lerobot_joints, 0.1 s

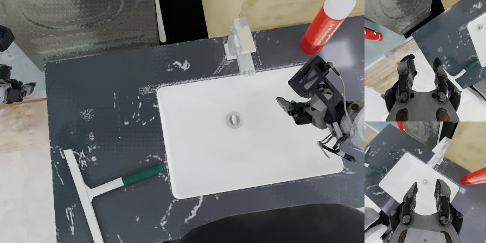R joints -83 -36 96 -131 -26 -3 64, 420 -220 191, 65 47 -60, 59 -81 1, 46. L joints 12 -25 -27 -90 6 -8 -68, 528 331 199, 43 -26 -86, -50 -87 1, 44. Camera 188 41 928, 27 -4 -96, -16 -99 0
{"right_j1.pos": -82.8, "right_j2.pos": -35.5, "right_j3.pos": 96.1, "right_j4.pos": -131.1, "right_j5.pos": -26.1, "right_j6.pos": -3.0, "right_j7.pos": 64.3, "right_grip.pos": 38, "left_j1.pos": 11.6, "left_j2.pos": -25.0, "left_j3.pos": -27.4, "left_j4.pos": -90.2, "left_j5.pos": 5.5, "left_j6.pos": -8.1, "left_j7.pos": -68.0, "left_grip.pos": 37}

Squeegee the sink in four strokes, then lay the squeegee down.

{"right_j1.pos": -79.5, "right_j2.pos": -36.0, "right_j3.pos": 90.5, "right_j4.pos": -131.6, "right_j5.pos": -26.3, "right_j6.pos": -4.6, "right_j7.pos": 63.9, "right_grip.pos": 38, "left_j1.pos": 11.6, "left_j2.pos": -25.0, "left_j3.pos": -27.4, "left_j4.pos": -90.2, "left_j5.pos": 5.5, "left_j6.pos": -8.1, "left_j7.pos": -68.0, "left_grip.pos": 37}
